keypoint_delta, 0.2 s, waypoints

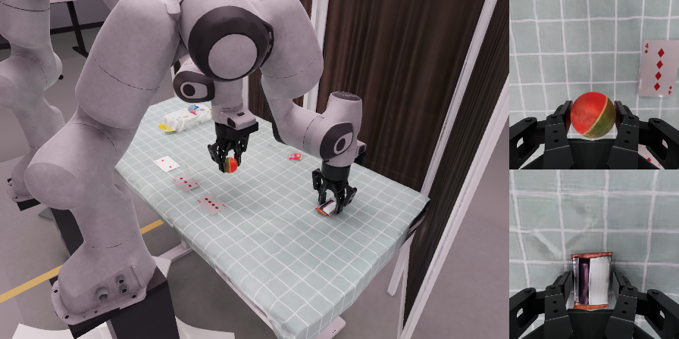R 216 661 792, 0 100 0, 68 0 -74, 47. L -75 600 908, 0 100 0, -76 0 -65, 45. Camera 679, 0 56 83, 100 0 0

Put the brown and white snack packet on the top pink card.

R497504504515499483481500520 L485501472515500513486500488
